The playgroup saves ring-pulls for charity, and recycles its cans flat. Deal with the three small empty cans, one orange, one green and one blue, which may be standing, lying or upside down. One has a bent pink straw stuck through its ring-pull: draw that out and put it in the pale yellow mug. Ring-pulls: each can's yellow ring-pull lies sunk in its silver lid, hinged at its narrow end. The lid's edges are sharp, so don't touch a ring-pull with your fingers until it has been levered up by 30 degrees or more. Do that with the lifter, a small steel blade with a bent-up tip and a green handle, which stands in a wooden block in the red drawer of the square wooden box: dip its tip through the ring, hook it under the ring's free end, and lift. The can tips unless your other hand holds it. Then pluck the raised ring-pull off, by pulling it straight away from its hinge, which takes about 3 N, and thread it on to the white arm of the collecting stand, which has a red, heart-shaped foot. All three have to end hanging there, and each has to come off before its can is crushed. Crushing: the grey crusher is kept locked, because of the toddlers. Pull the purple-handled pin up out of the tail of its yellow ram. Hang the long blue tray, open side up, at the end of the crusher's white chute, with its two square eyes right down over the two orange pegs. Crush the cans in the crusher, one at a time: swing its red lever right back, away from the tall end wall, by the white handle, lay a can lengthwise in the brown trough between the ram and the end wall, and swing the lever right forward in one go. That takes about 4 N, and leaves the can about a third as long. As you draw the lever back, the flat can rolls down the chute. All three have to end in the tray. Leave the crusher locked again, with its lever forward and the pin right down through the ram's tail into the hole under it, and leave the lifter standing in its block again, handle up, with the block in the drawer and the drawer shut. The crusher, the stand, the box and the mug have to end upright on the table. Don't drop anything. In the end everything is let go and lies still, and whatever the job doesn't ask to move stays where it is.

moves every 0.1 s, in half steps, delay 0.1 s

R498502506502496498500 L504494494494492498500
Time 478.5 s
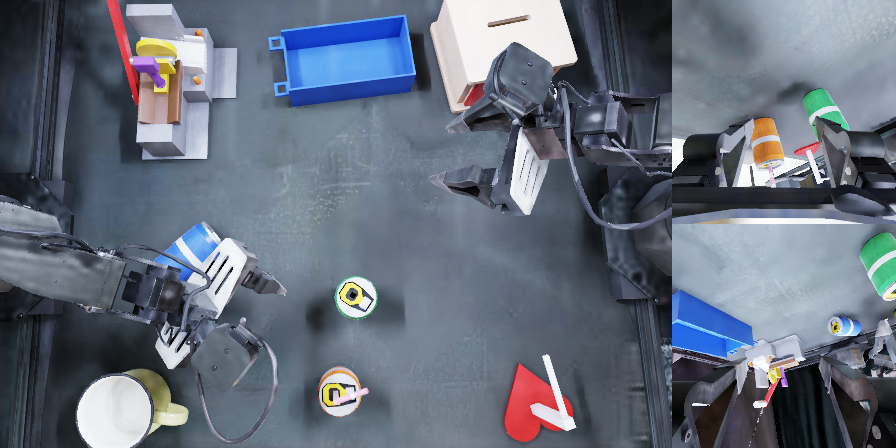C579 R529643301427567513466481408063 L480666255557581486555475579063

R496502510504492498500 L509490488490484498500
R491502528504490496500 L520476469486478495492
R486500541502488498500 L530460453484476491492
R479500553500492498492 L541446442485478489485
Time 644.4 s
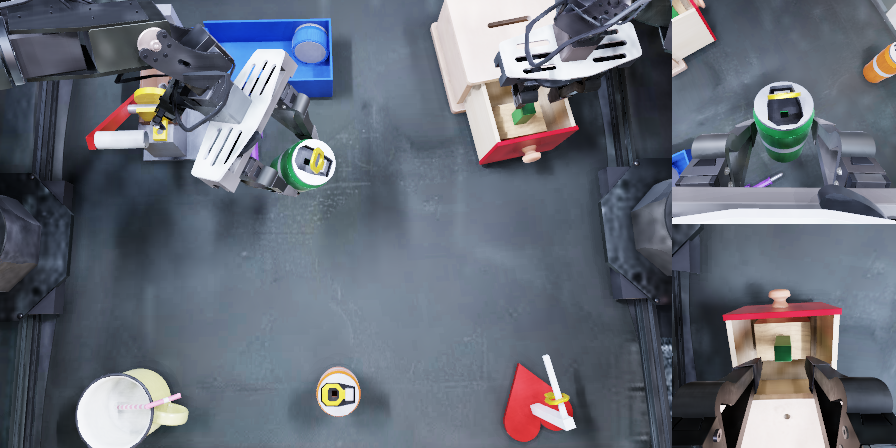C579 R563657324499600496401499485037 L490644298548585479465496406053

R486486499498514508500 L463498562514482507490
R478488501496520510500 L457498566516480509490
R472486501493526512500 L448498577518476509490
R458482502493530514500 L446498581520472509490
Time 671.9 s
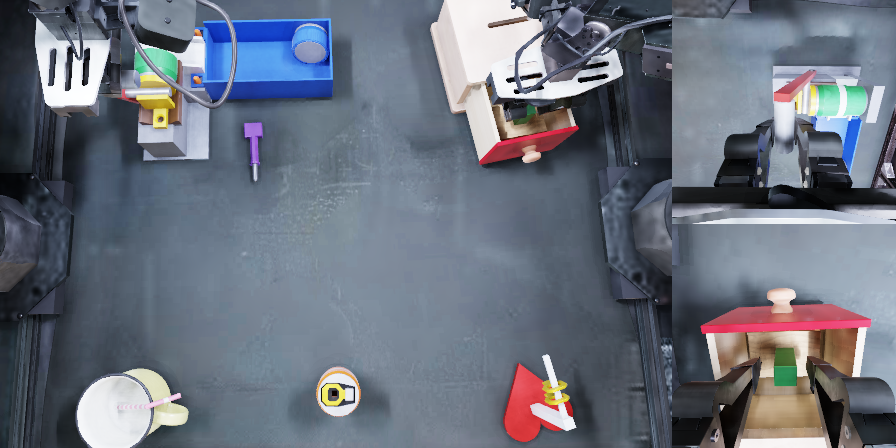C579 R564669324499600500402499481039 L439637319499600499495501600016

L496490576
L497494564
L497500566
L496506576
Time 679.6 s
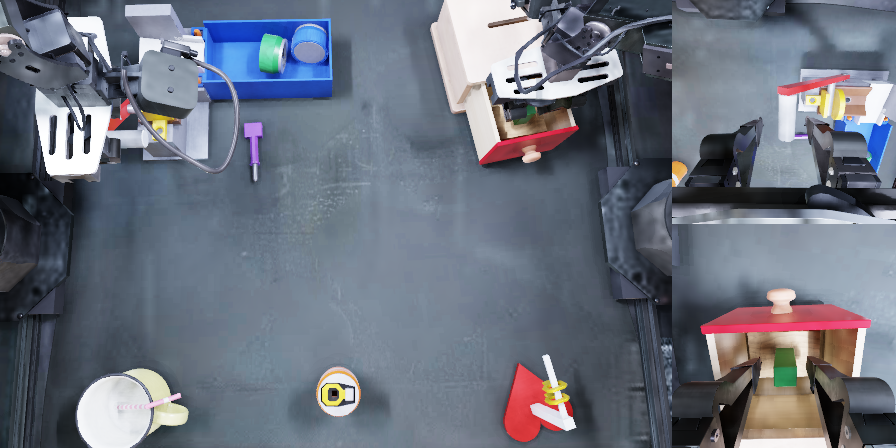C579 R564669324499600500402499481039 L439636302496600498491502600044

L531472478483470517500
L540486470481468519500
L552496457481468519500
L563502447479470519500
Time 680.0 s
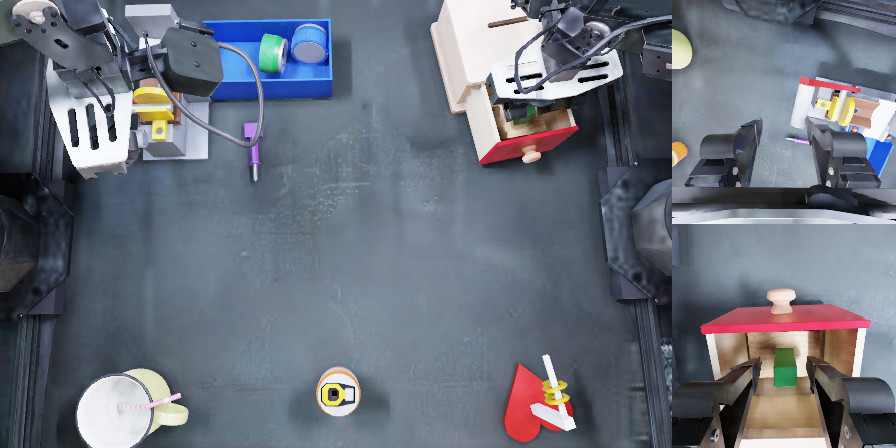C579 R564669324499600500402499481039 L444633297486598486470510595044

L546502462485482511500
L544506462487484511515
L552510457487478511515
L554512457487480511508
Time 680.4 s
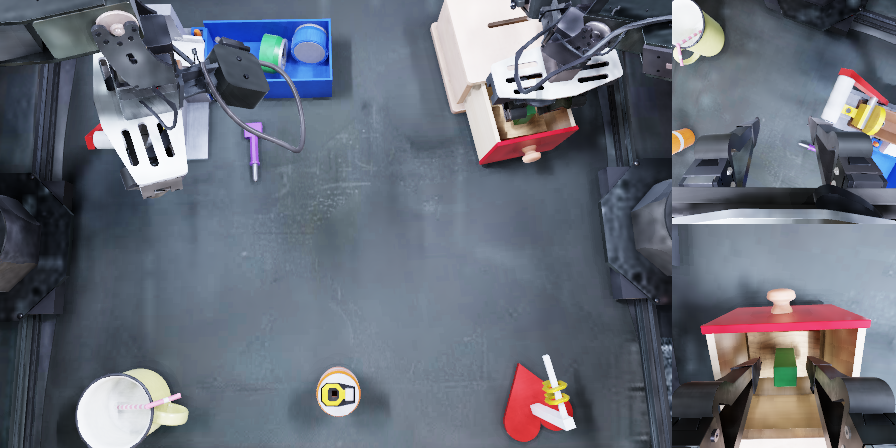C579 R564669324499600500402499481039 L452635290480595475456514589057

L557514451487482511506
L561516449487480511505
L561518445485480511500
L561518445485480511500
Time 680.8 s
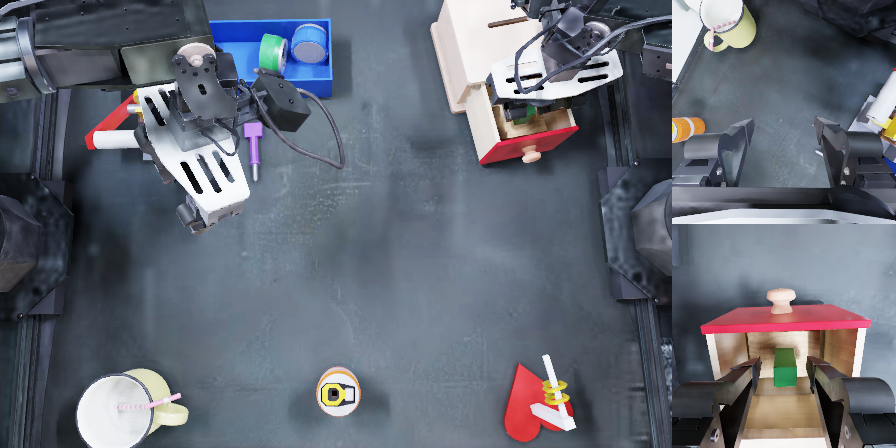C579 R564669324499600500402499481039 L460638282476591466445516582062

L563520445485478511500
L563520445487478511500
L546512462492486506500
L546512462492486506500
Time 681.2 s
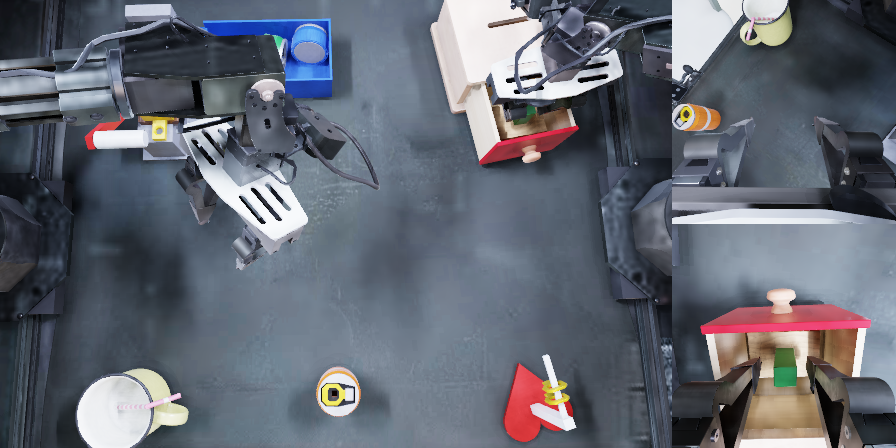C579 R564669324499600500402499481039 L470642273473586457434516573062

L552516457490482507500
L561524447486480509500
L544514460490488505500
L546514460490486505500
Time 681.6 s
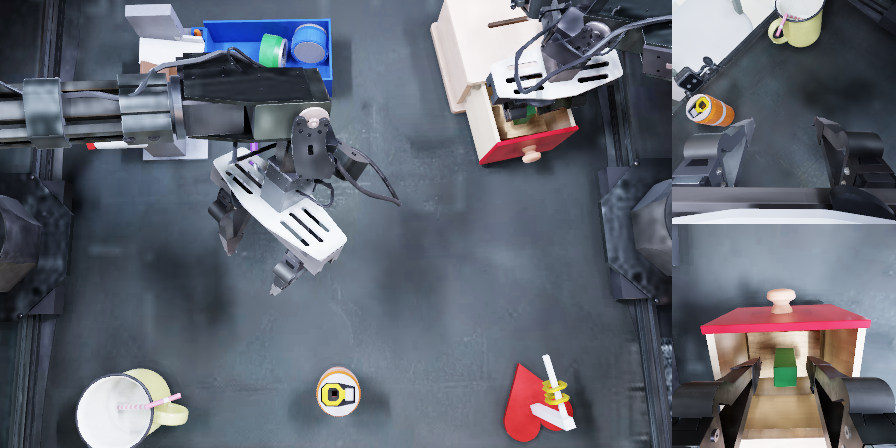C579 R564669324499600500402499481039 L477646265472581449426515565062

L552516455488482507500
L559522449488478509500
L561526445485478511500
L561528443483476511500
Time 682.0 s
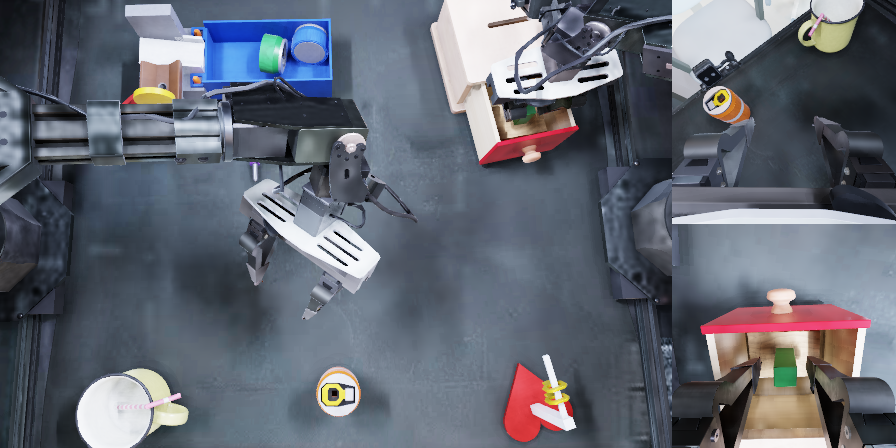C579 R564669324499600500402499481039 L487652256473575440417513554062

L554524453485478511500
L552522455485476511500
L548522456485476511500
L544518462486478509500
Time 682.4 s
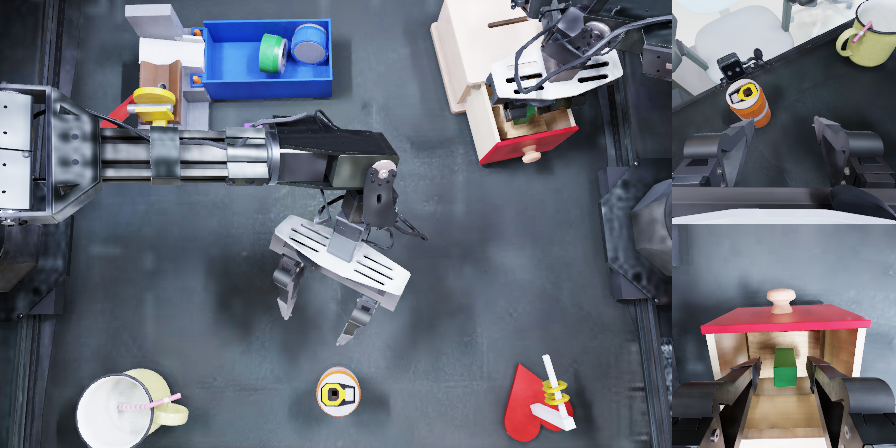C579 R564669324499600500402499481039 L494658249475568431410509542062

L538514470486480507500
L531510476488482507500
L525506481490482507500
L521504485490484505500
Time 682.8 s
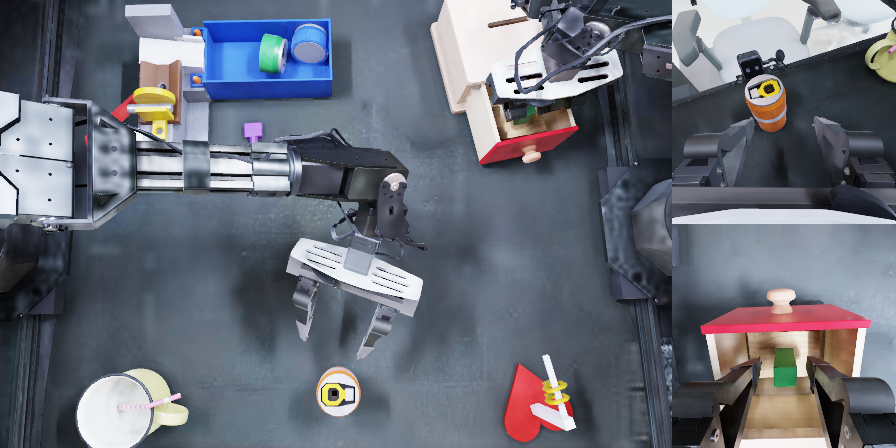C579 R564669324499600500402499481039 L499663244478562424405504531062

L517500489492488504500
L512500491492488504500
L510502491492488506500
L508504492492486508500
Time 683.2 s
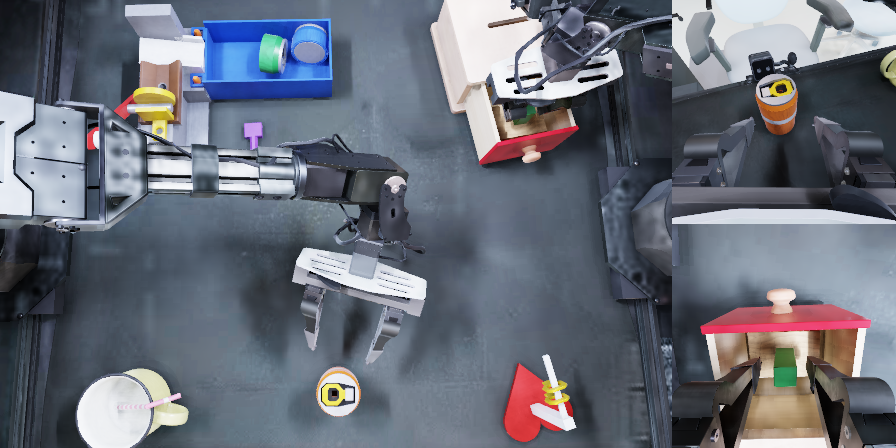C579 R564669324499600500402499481039 L502665242482557420403502523062

L508506492490486509500
L506500496492488506500
L506496502496492502500
L504492504
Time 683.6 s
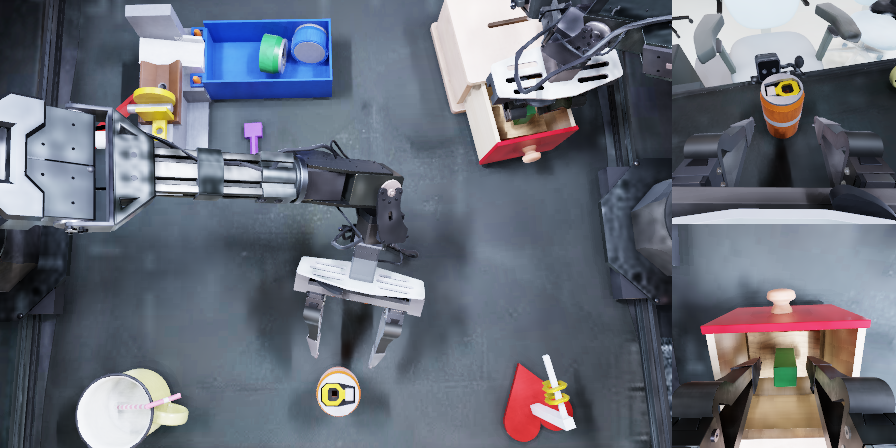C579 R564669324499600500402499481039 L502667240484554417402499518062

L506488506
L504488506
L506488506
L504488506
